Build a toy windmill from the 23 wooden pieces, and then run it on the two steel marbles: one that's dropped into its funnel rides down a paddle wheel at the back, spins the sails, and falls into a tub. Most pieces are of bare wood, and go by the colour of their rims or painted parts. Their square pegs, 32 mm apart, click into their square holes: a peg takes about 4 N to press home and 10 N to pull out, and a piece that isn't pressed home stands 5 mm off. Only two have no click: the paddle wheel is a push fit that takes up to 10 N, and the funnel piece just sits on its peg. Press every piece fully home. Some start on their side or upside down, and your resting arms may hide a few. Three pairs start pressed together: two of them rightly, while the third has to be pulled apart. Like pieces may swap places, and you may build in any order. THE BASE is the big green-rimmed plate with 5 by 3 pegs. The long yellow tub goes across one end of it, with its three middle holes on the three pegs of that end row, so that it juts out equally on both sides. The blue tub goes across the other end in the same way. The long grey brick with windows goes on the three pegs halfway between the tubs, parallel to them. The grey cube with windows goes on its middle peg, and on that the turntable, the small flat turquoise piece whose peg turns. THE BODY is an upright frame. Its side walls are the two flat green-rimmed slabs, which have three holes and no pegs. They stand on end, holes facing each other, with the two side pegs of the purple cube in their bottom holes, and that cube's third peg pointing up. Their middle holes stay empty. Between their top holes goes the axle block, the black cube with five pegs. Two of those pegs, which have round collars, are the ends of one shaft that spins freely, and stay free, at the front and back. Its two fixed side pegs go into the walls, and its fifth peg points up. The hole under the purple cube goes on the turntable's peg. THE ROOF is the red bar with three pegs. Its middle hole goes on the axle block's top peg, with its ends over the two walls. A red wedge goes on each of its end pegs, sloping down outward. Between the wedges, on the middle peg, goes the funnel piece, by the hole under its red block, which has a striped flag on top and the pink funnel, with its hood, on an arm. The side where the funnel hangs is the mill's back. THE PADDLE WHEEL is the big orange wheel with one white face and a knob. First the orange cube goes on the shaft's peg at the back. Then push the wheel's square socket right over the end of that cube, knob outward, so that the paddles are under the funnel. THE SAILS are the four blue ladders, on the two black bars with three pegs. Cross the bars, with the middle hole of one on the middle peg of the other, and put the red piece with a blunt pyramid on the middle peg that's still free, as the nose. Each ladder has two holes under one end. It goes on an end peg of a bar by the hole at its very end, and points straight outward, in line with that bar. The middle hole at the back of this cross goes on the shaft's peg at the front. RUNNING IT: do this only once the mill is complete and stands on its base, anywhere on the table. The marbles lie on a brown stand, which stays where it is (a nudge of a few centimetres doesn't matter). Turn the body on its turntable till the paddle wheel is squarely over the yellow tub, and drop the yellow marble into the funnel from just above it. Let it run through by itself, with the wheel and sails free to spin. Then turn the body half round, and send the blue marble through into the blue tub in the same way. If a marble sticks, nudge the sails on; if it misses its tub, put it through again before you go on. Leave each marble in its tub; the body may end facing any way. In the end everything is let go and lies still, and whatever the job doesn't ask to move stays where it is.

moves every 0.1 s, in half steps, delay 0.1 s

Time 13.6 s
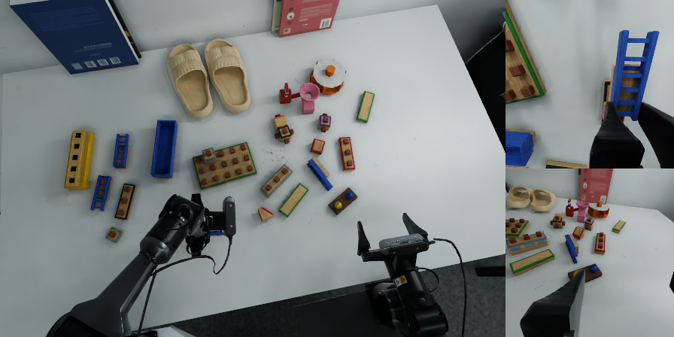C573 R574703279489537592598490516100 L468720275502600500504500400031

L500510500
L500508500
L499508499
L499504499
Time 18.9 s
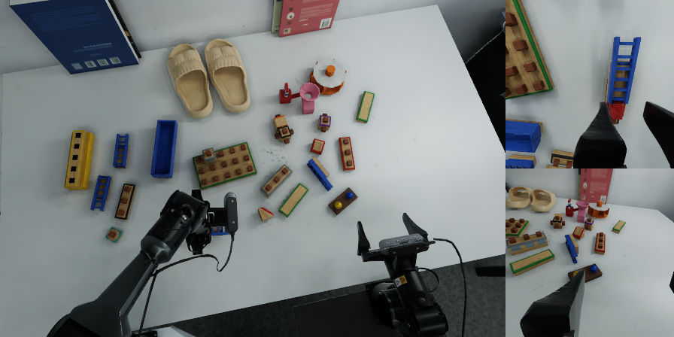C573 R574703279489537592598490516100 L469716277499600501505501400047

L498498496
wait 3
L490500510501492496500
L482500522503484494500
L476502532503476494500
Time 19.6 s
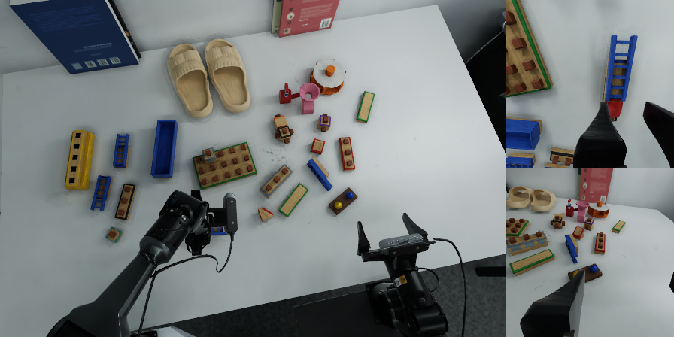C573 R574703279489537592598490516100 L468715276499600500506501400047

L476504535504472493500
L468506546505464491500
L458510557504456490500
L448512564505450488500
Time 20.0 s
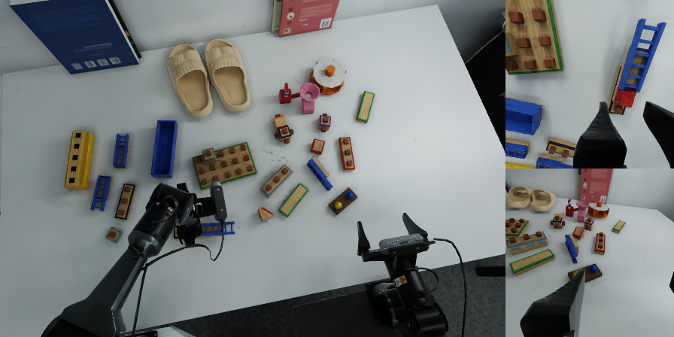C573 R574703279489537592598490516100 L462714282500600502522502402047

L443514564505450488500
L437514562507450487500
L436512560508450488500
L458510543505464491500
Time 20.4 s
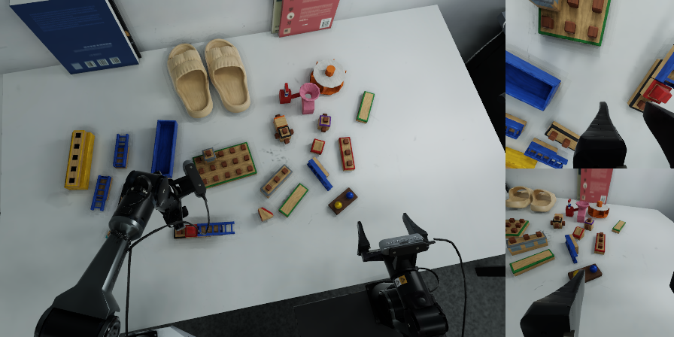C573 R574703279489537592598490516100 L452716291504600506548503412047

L455510540505464491505
L446510543507462490505
L456510535505468491500
L449508537507466493500
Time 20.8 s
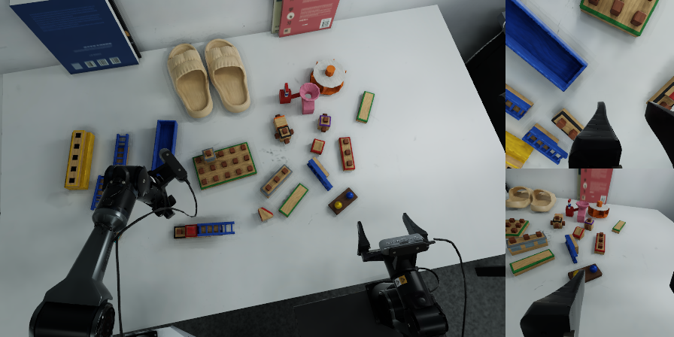C573 R574703279489537592598490516100 L443717297505599509564504424051

L439510539507462493500
L452508534507468493500
L442510533507464493500
L433510533508460491500
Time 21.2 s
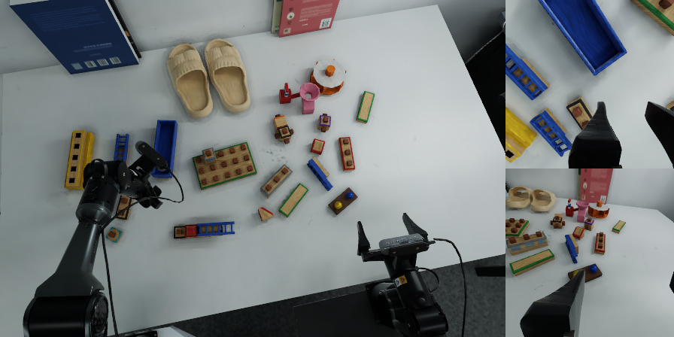C573 R574703279489537592598490516100 L434717301505599513577504436051

L446508529508466491500
L436508528508464491500
L427508528508462491500
L440508526507468493500
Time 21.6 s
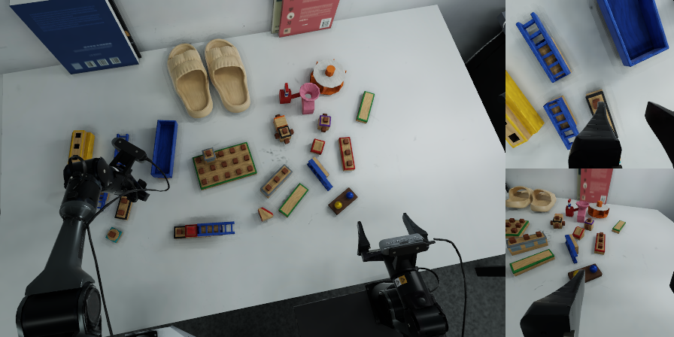C573 R574703279489537592598490516100 L424718305505599516588503452051

L434508524508466494500
L433508519508466494500
L436508519508466494500
L455508516507476496500
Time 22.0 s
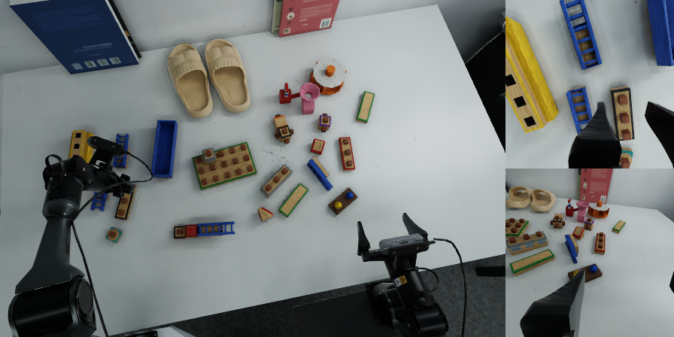C573 R574703279489537592598490516100 L415719307504598519594502466051

L464506513507480496500
L465506511507482496500
L466506512507482496500
L466506512506482497500
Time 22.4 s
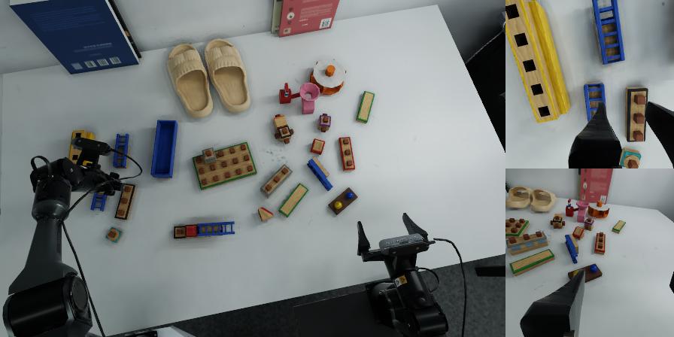C573 R574703279489537592598490516100 L407719308503598522598502478051

L472506512506486497500
L476506511506486497500
L476504511506488497500
L476504511506488497500
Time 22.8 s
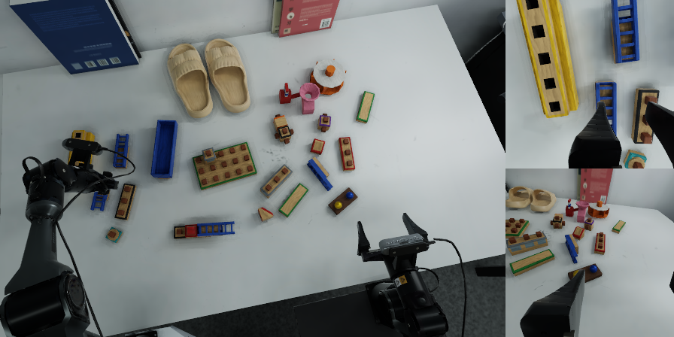C573 R574703279489537592598490516100 L403720308502597523599501484051

L476504511506488497500
L483506509504490496500
L489506509504492498500
L493504510504494498500
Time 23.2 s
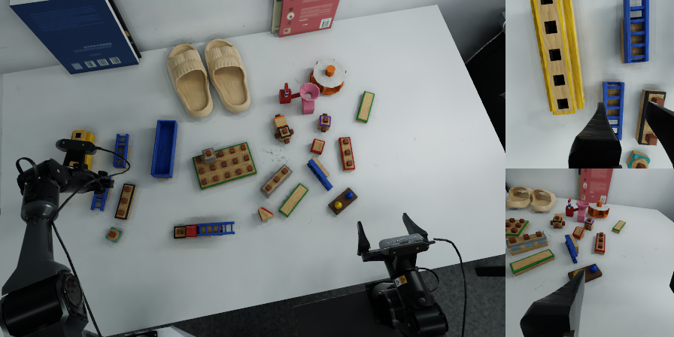C573 R574703279489537592598490516100 L401720308502597524599501488051

L495504509504496498500
L495504509
L495504509
L495504506
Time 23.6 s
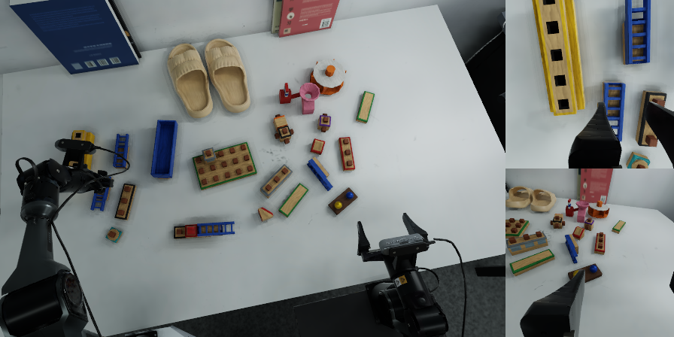C573 R574703279489537592598490516100 L401720309502597524599501489051

L496502504
hold
hold
hold
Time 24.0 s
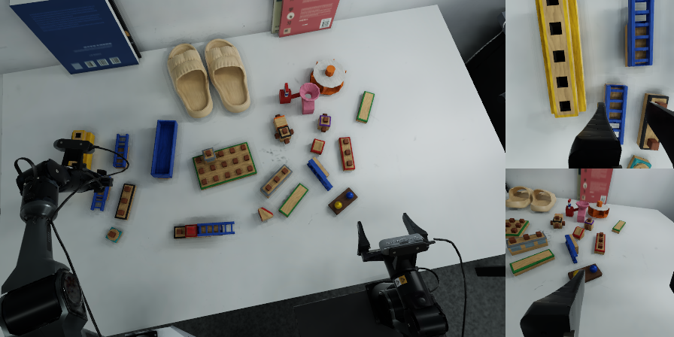C573 R574703279489537592598490516100 L400720309502597526600500490051

hold
L502520504
L505542510
L505550510
L504552504499502499500
L507544501
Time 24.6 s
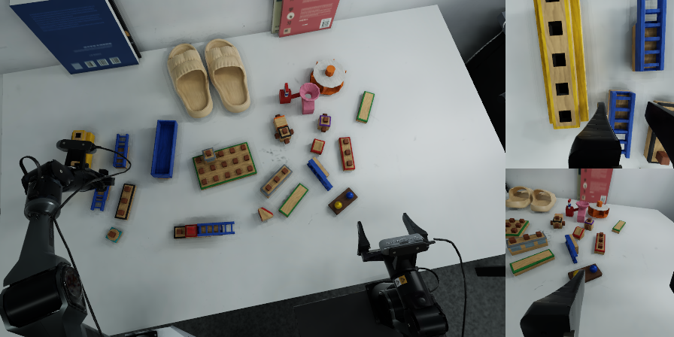C573 R574703279489537592598490516100 L399726311502596527600501491051

L507536501
L507524498
L508514497
L508508494499502499466
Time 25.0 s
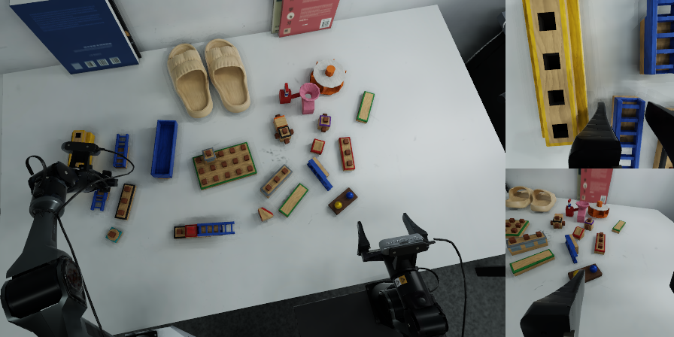C573 R574703279489537592598490516100 L399730312502596527600500491051

L508506494499502499466
L508506494497502500481
L508506494497502500487
L508506494497502500487
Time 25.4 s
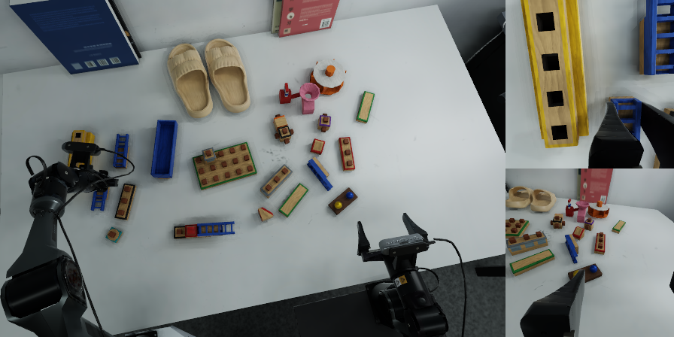C573 R574703279489537592598490516100 L399730312502596527600500490031

L505504494497502500487
L505486494
L505468494
L504452493
L496438496
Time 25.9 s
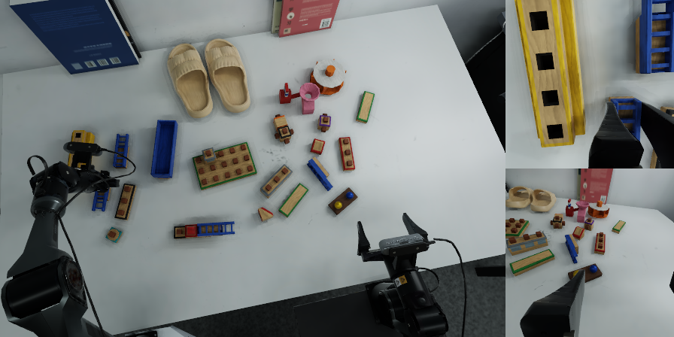C573 R574703279489537592598490516100 L401730311503597525599499489031

L490446502
L487462505
L489476503
L489480503
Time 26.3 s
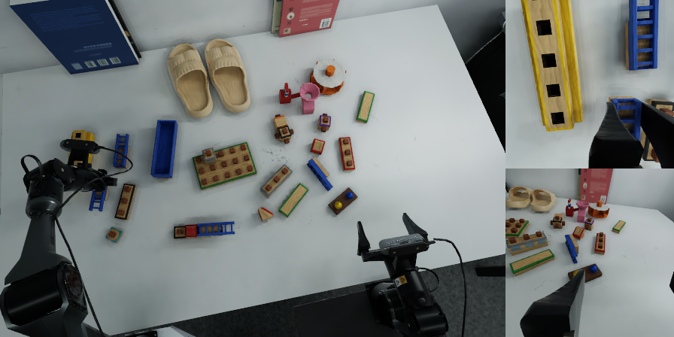C573 R574703279489537592598490516100 L401725311504597525599499489031

L489480503
L489480503
L489484503
L493488502
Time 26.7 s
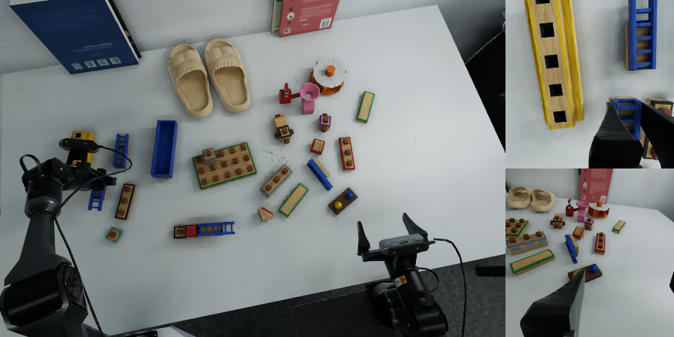C573 R574703279489537592598490516100 L401723311504597525599499489031

L496494502
hold
hold
hold
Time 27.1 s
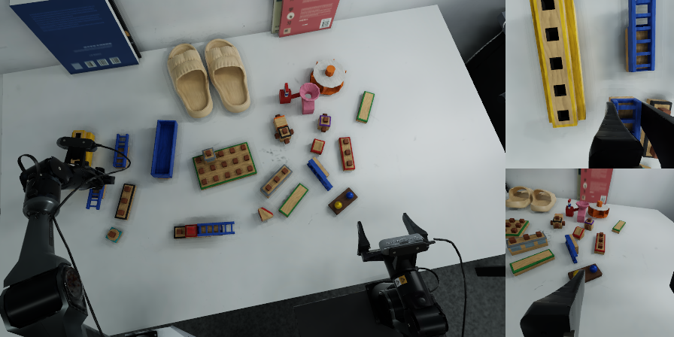C573 R574703279489537592598490516100 L400722311503597526599500489031

hold
L525494496501516501490
L551486493502532504490
L569484488502544504490
L581486483500548503490
L583490479499550501490
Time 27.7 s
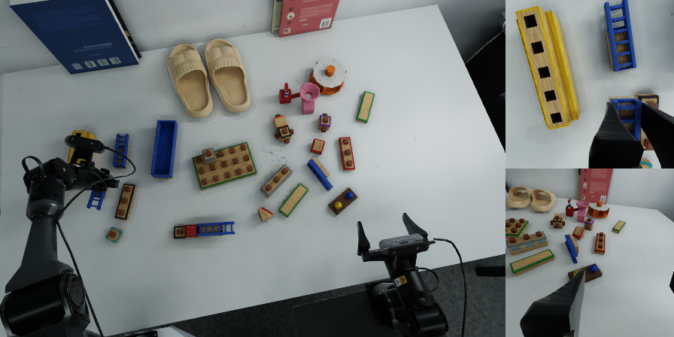C573 R574703279489537592598490516100 L406719310504596527597503474031

L581492475499550501490
L581494472499550501490
L580494468499548501490
L578496466497548500490
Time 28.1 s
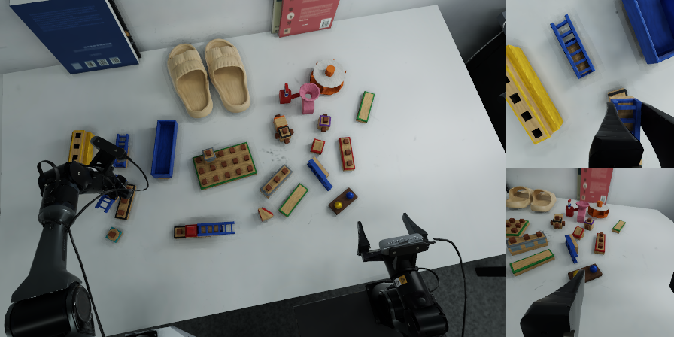C573 R574703279489537592598490516100 L417717307509596525586505449031

L577500462497550500490
L575502458497550497490
L575504455497550497490
L573506451497550497490
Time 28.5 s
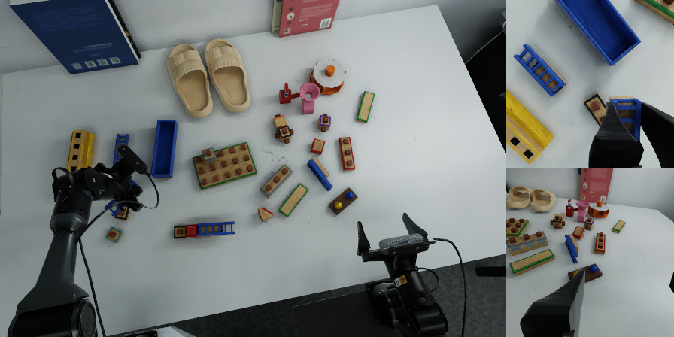C573 R574703279489537592598490516100 L428715301514597522569507428031

L572508449496550499490
L570510445496548499490
L567510442494548497490
L564512437494548497490
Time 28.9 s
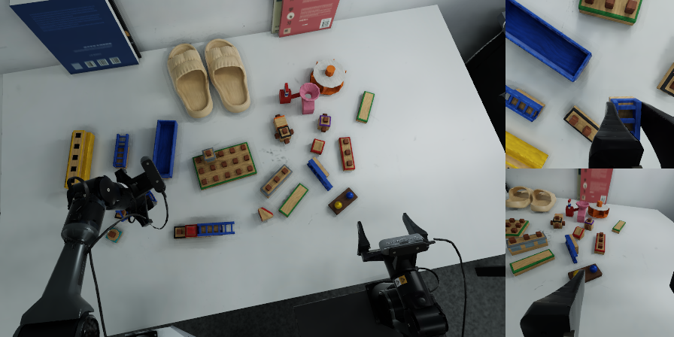C573 R574703279489537592598490516100 L436715295518597517550506414031

L563514436493550496490
L557516436494546495490
L550516440494542495490
L543514448494534495490
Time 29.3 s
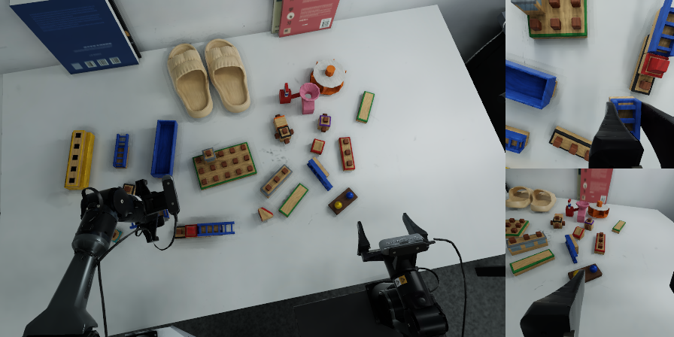C573 R574703279489537592598490516100 L445716285521597510525504403031

L530510465494522495490
L526512469496516496490
L523514472496514496490
L526516472496514496490
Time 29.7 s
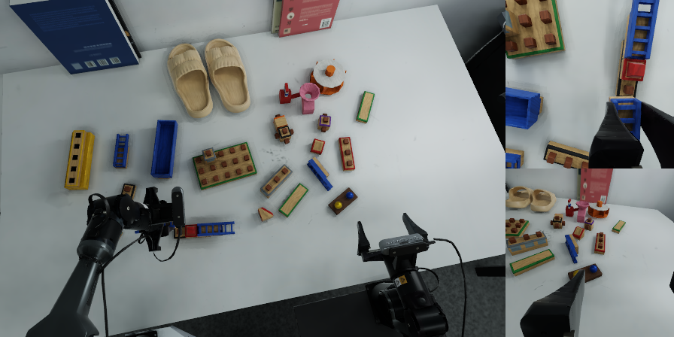C573 R574703279489537592598490516100 L449718279524597505510503401031

L523516478496512496490
L522514479497512497490
L521514481497510497490
L516518485497506497490
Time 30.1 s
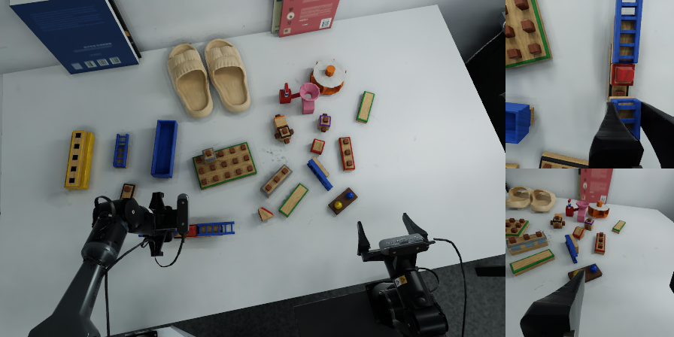C573 R574703279489537592598490516100 L451719277524597502505501400031

L514520491
L511516494
L511514494
L511512494
